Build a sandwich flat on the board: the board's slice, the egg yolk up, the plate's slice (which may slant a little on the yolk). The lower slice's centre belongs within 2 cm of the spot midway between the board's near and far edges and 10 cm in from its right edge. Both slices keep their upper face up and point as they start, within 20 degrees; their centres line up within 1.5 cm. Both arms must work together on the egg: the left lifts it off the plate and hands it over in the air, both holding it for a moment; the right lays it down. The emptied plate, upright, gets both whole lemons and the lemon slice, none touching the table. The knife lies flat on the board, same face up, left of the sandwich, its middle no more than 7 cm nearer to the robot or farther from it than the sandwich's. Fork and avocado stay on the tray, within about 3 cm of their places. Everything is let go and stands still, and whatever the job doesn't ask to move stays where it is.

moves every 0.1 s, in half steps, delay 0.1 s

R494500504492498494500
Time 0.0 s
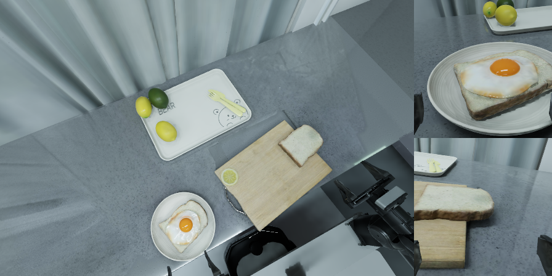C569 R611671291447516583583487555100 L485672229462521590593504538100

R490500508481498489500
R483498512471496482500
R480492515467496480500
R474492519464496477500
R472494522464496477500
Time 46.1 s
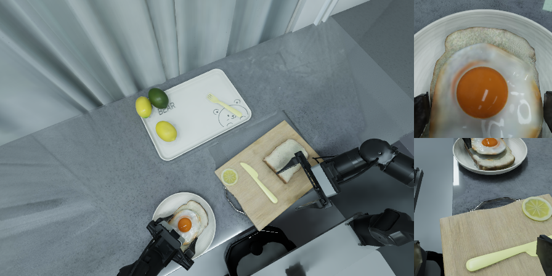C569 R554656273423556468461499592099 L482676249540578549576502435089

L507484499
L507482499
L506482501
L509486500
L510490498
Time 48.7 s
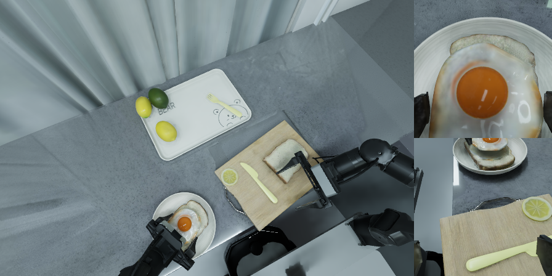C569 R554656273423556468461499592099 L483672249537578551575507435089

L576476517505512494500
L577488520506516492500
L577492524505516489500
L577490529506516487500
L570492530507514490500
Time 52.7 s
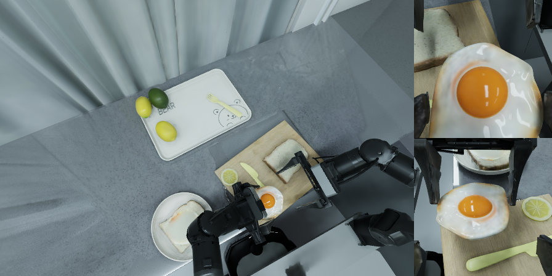C569 R554656272423556468461499592099 L541661265575560529537499407089

hold
R484502486499502497500
R471506476498504495500
R472506480498506495500
R473512492499506497500
R475518497501506498500
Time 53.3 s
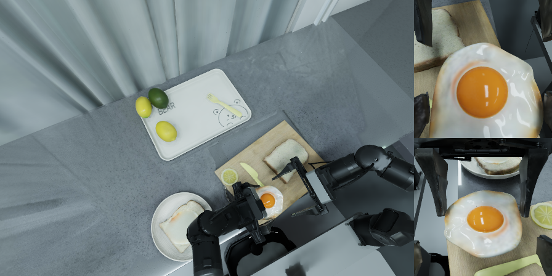C569 R551656268424556467461501592099 L541661265575560529537499407089

R476518500
R484514501
R486512502
R487514500
R487516500
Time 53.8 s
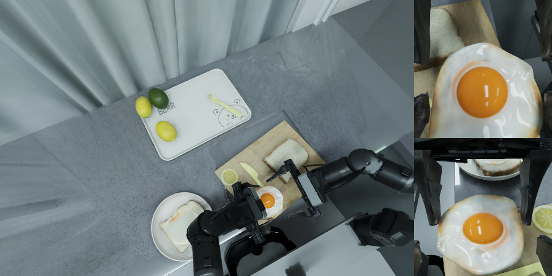C569 R547658267424557468462501592099 L541661265575560529537499407089

R487516500
R487516500
R491514500
R495510502
R499508502
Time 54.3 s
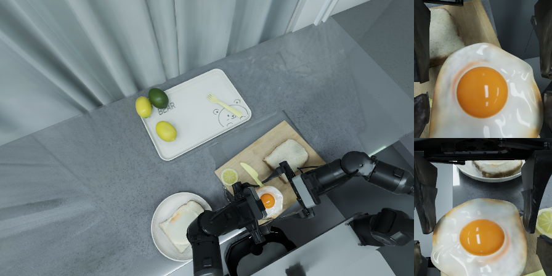C569 R544660267424556468462501593099 L541661265575560529537499407089

R501508503503502499495
R501506503503502499495
R503506503503502499494
R501504503501502498494
R501504503500502500494
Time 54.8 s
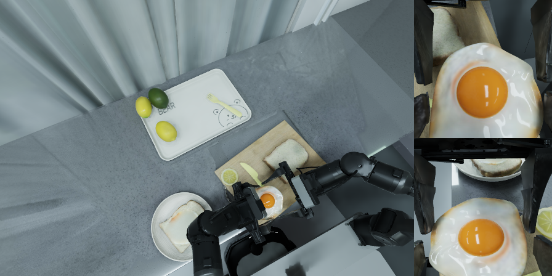C569 R544660267424557469463501593092 L541661265575560529537499407089

R501502503500502500494
R502500501500500500494
R500498500500500500494
R500498500502500501494
R500498500502500501495
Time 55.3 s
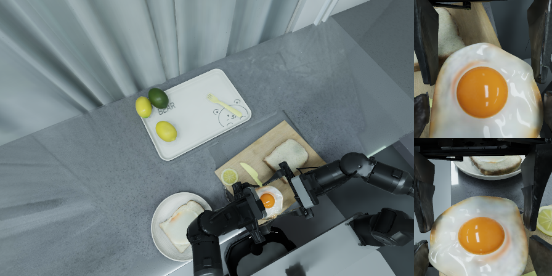C569 R544661267424557469463501593085 L541661265575560529537499407089

R499498502500500500507
hold
hold
hold
hold
L500500500500500500514
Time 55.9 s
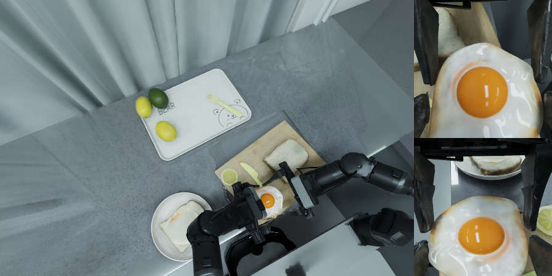C569 R544661267424557469463501593085 L541661265575560529537499407089

L500500500500500500511
L500500500500500500506
hold
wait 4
L479482493504496502500
L460466486505492504500
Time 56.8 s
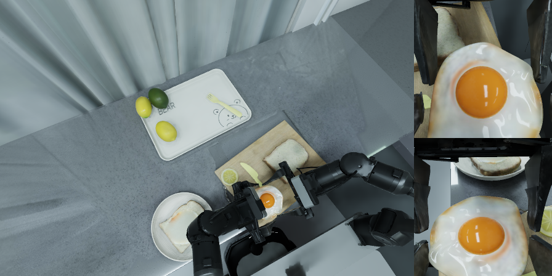C569 R544661267424557469463501593085 L541661265575560529537499407099

R521500507 L436472481503488508500
R541498517500502500500 L422488482500484513500
R548498520 L428502484498484514500
R549504532502510501500 L426514488495482515500
R548510544500518500500 L424524489492482516500
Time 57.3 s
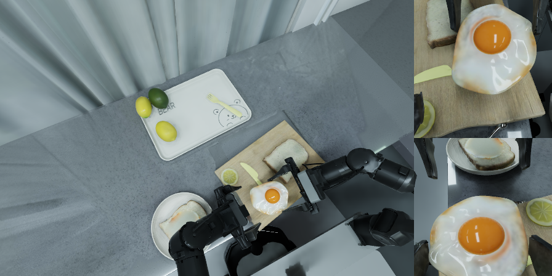C569 R548660270423557470465501594085 L528658264568564536545502411099

R545514550500522500500 L426528488493482515500
R542516552499524502500 L424532487491482516500
R540516556499526502500 L422534488489482515500
R535514553498526504500 L426534488489484515500
R535514558498528504500 L424536489487484514500
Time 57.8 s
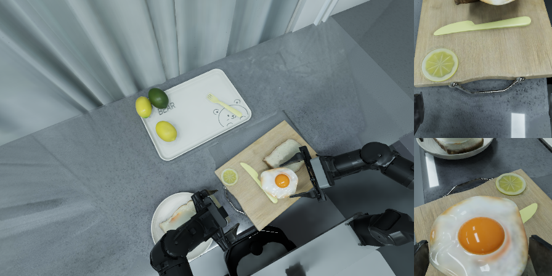C569 R557663282420557484481500598085 L511662262555572541557503418099

R539516564500530504500 L419540489485484513500
R536516561501528503500 L422538493485484513500
R536516561499528502500 L433534493488488512500
R534516555499526502500 L443528494491490511500
R530516549499522502500 L452524495491492509500
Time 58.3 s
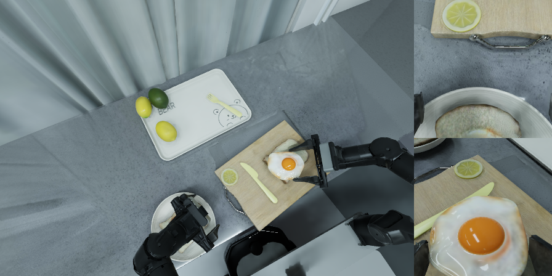C569 R565665294417556501500499600085 L497668260546579540565502424099

R525516540499518502500 L460522497492494507500
R518514528497512501500 L470518499495496506500
R512522517496508500500 L480514500496496505500
R508528510496506500500 L487510499
R507530508496506500500 L489510499
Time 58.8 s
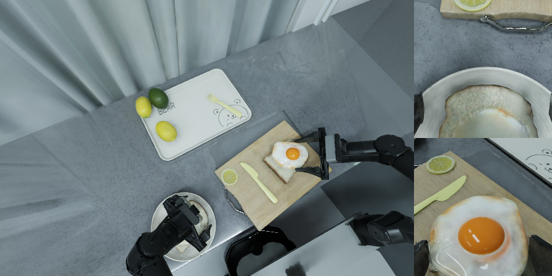C569 R568666302417555510510498599085 L492670260543581539567501426099

R507530508496504500500 L489510499
R506528505496504500500 L489510499
R507526503 L491508500
R505526503 L494506499
R504522500 L496504498
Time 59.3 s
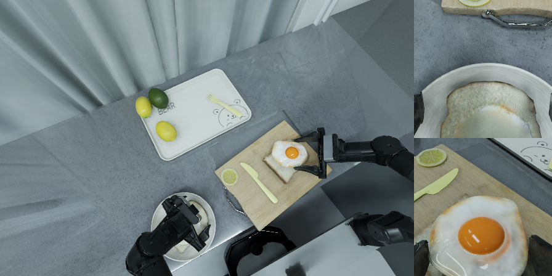C569 R569670304418556512513498599085 L491671260541582539567501426099

R503516497 L498502499
R503512495
R503510495
R503510495
R503510495
